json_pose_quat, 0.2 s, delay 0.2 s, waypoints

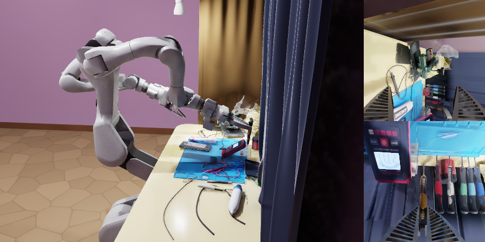R 667 -5 138, 92 0 -40, 1 100 0, 11. L 360 250 148, 92 -3 -38, 38 -1 93, 119. Camera 530 -1766 802, -10 93 -34, 99 10 0
{"right": {"position": [0.667, -0.005, 0.138], "rotation": [0.547, 0.003, 0.837, 0.000], "gripper": 0.011}, "left": {"position": [0.360, 0.250, 0.148], "rotation": [0.402, 0.596, 0.578, 0.386], "gripper": 0.119}}

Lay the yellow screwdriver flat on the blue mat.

{"right": {"position": [0.617, -0.010, 0.158], "rotation": [0.426, 0.029, 0.904, 0.001], "gripper": 0.003}}
